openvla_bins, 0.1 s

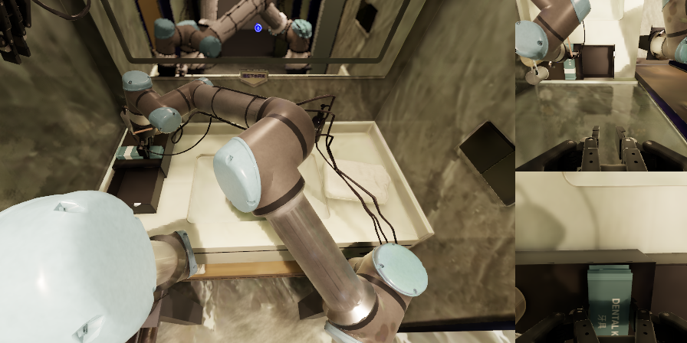R -426 -77 862, -28 59 76, 4 80 -60, 48. L -437 -217 400, -39 56 73, 5 80 -60, 24. Camera 751, 2 -60 -80

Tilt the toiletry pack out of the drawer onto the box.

128 127 128 128 128 128 186 128 128 128 128 128 128 70
